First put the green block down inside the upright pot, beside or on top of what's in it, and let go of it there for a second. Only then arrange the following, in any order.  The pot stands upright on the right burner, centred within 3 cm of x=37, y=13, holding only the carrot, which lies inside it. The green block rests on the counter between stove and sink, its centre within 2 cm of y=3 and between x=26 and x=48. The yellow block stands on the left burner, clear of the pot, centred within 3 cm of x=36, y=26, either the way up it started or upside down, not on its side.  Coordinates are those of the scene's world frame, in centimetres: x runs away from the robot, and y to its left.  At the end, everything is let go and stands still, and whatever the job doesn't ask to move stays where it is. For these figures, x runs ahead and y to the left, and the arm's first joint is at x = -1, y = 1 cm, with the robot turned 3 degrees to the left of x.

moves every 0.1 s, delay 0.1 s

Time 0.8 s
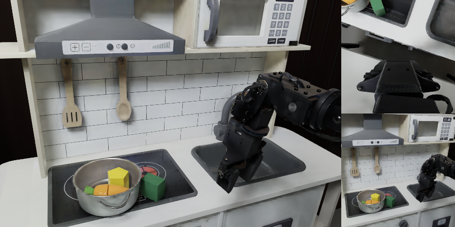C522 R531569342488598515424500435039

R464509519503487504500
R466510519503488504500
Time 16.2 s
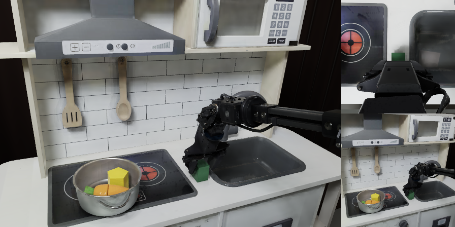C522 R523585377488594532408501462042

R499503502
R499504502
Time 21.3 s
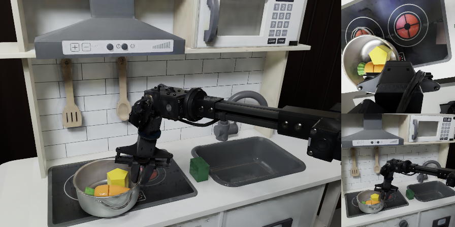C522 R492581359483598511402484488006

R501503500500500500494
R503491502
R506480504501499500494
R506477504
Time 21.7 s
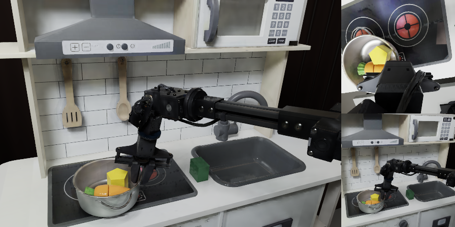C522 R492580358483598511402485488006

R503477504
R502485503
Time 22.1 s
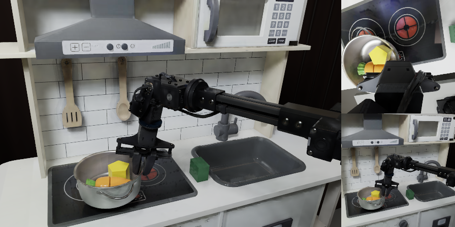C522 R493576359484598510402485488006

R502494502
R502494502
R502494502
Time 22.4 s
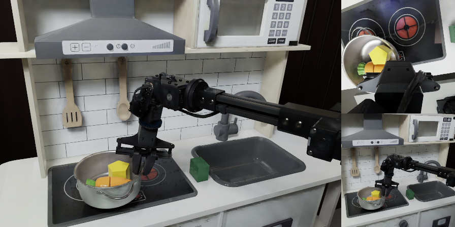C522 R493576359484598510402485488006

R501495501
R501496501
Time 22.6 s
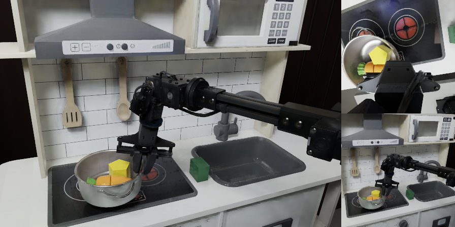C522 R493576359484598510402485488006

R501498500
hold
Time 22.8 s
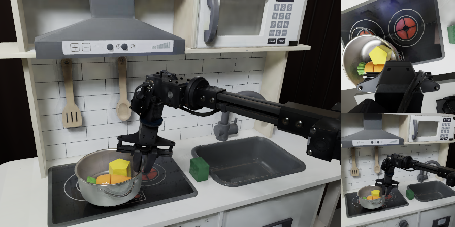C522 R493575359484598511402485488006

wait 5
R506504510
R512507520499500498494
R519506529
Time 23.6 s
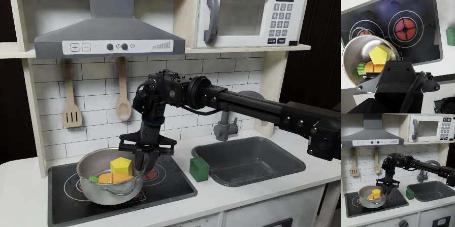C522 R495575361484598511402485486007

R521506532
R521506531
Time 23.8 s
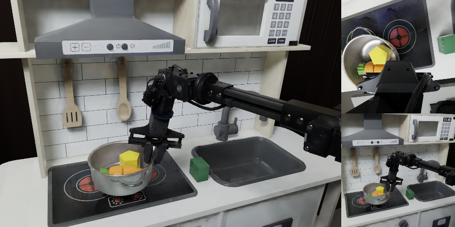C522 R498574366483598512402485485007

R520507528
R517507524
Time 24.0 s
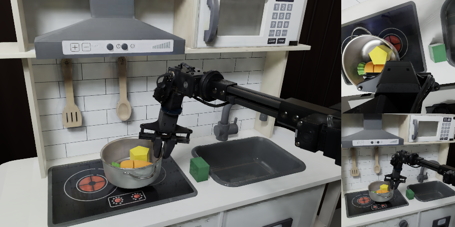C522 R501574371484598512402486486007

R514507520
R511507516
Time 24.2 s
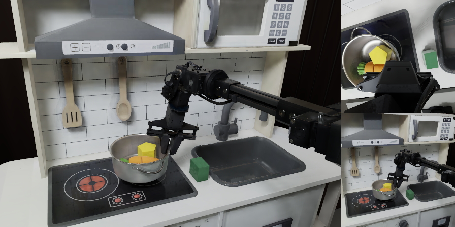C522 R505575376484598512402486486007

R507507511
R503510506
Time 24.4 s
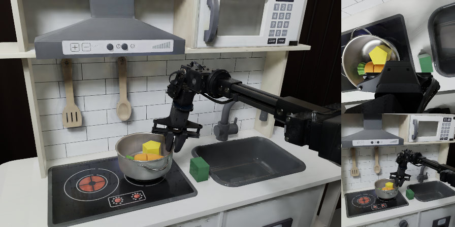C522 R507575379484598512402486487007

R500511503
R499513502
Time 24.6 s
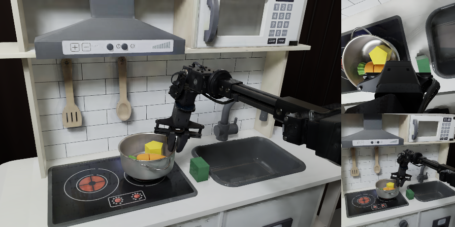C522 R508576380485598511402486487007

R499513502499500501494
R500513504
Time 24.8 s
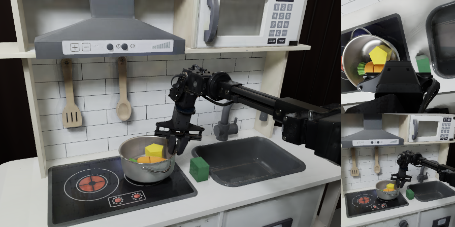C522 R508578380485598510402486487007

R500512504
R500511503
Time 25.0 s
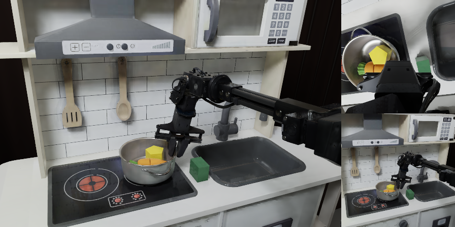C522 R509579380484598510402486487007

R498509502500500500516
R498506501500501500516
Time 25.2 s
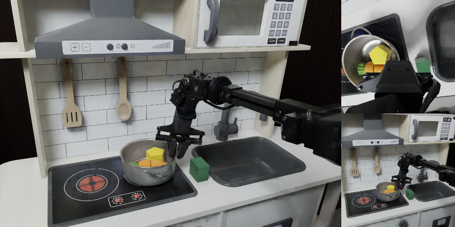C522 R509580380484598510402485487008

R498506501500501500512
R499506501
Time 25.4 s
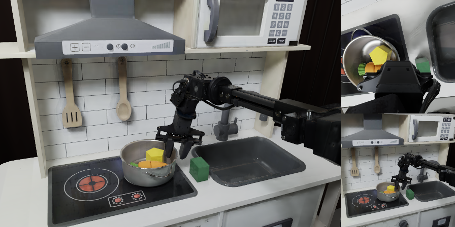C522 R509580381484598511402485487020

R498505501
R499506501
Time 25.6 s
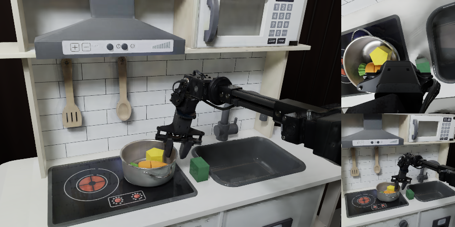C522 R509580381484598511402485487021

R499504500
R499504500
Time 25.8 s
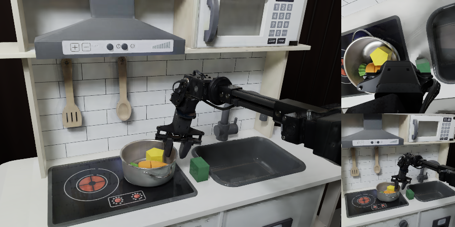C522 R509580381483598512402485487021

R500503500
R500502500
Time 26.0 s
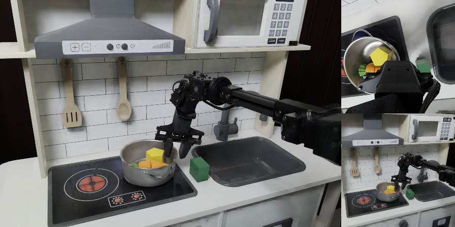C522 R509580381483598512402485487021

hold
hold
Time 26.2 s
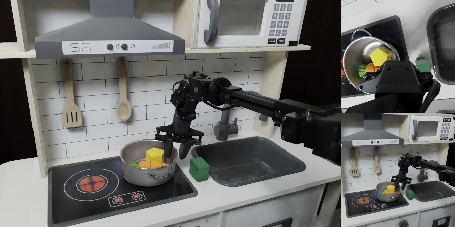C522 R509580381483598512402485487021

hold
R502485498
R504469496501502501500
R497471496506504499507
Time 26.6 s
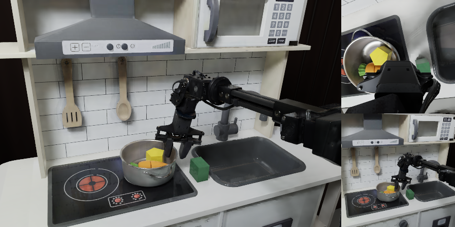C522 R509579381484598511402485487021

R489480497510507496507
R483490496511506494512
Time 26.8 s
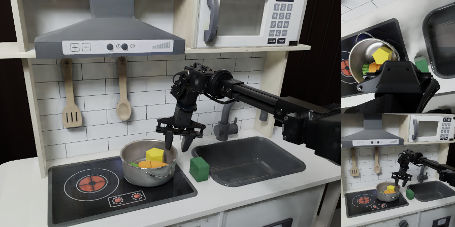C522 R509575381486598515401487493025

R480497495509505495508
R483500496507504496505
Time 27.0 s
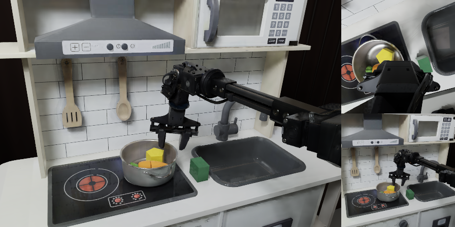C522 R506574381492597522400492498033

R486499497506503497511
R488498498506503497511
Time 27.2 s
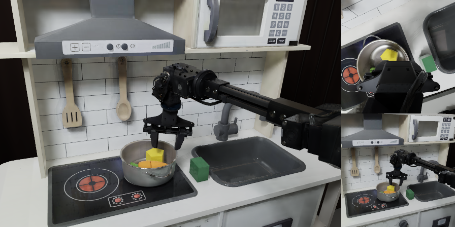C522 R503574380495596527400495501037

R489499498505503497506
R490499498504503498500
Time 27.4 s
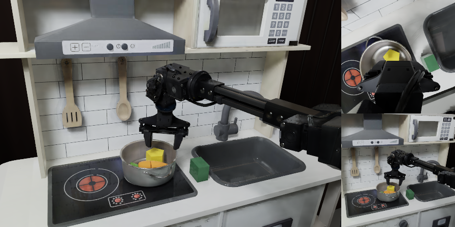C522 R502574380498595530400497504045

R492499498503502498500
R493499498503503497500
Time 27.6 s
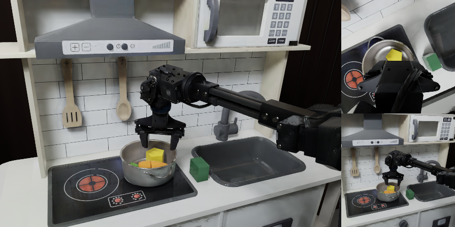C522 R500574380500595533400498506045

R493500497504504496500
R494500497503502497500
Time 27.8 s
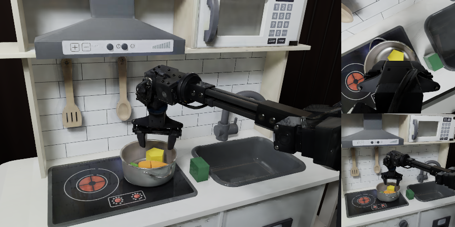C522 R499574380502593536400499508045

R497500497
R500498498
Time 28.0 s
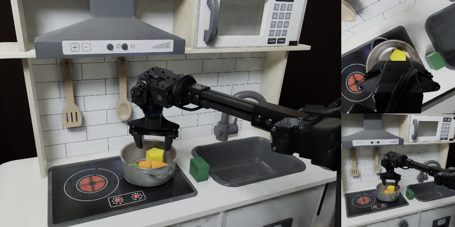C522 R498574379503593537400500509045

R501498499
hold
R501498499
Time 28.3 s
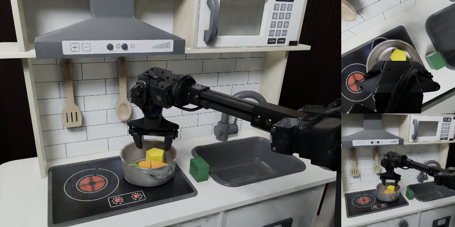C522 R498574379504593537400500509045

hold
hold
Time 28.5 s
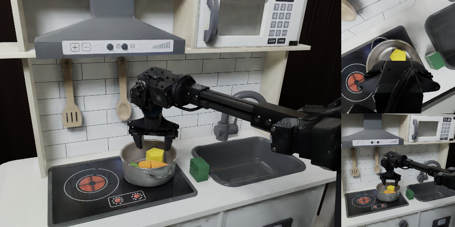C522 R498574379504593537400501509045

hold
hold
